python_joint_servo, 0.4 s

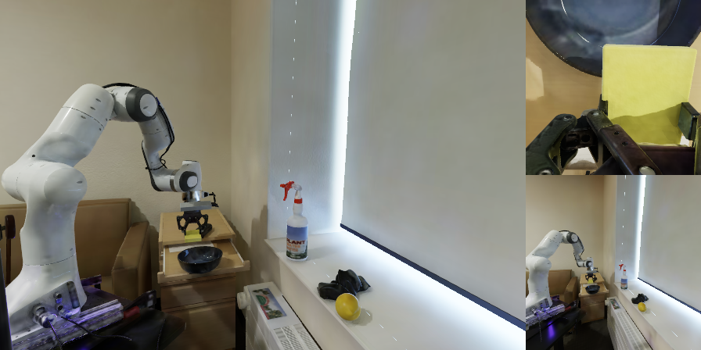R joints -2 34 6 -115 -6 149 -37, 600 43 31, -1 0 -100, -69 72 1, 62. Camera -380 -805 479, 89 44 -13, 45 -89 1
arm.servo_j([-0.039, 0.587, 0.106, -2.013, -0.109, 2.596, -0.648])
arm.gripper.move(0.062)

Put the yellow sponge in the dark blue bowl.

arm.servo_j([-0.147, 0.472, 0.108, -2.188, -0.112, 2.665, -0.784])
arm.gripper.move(0.023)
